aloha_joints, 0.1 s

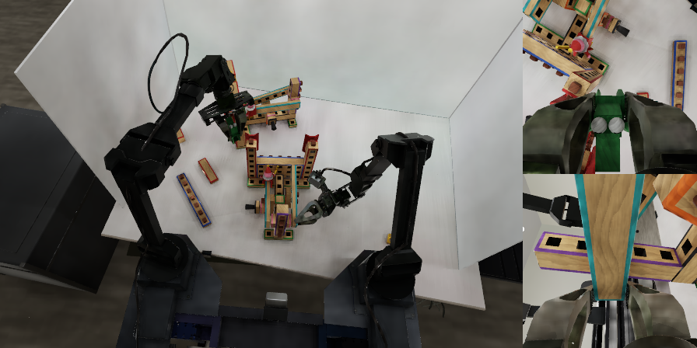R joints 9 37 45 68 89 -92, 149 -57 128, -53 84 -5, 13 2 -99, 31. L joints -15 9 -2 -15 93 -48, 341 140 278, -23 -20 -95, -55 83 -4, 26. Camera -197 31 996, 50 3 -87, 7 -100 1
[-0.263, 0.162, -0.040, -0.267, 1.624, -0.842, 0.38, 0.157, 0.643, 0.783, 1.188, 1.562, -1.597, 0.46]

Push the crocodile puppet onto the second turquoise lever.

[-0.298, 0.208, -0.127, -0.247, 1.658, -0.884, 0.00, 0.157, 0.643, 0.783, 1.188, 1.562, -1.597, 0.00]
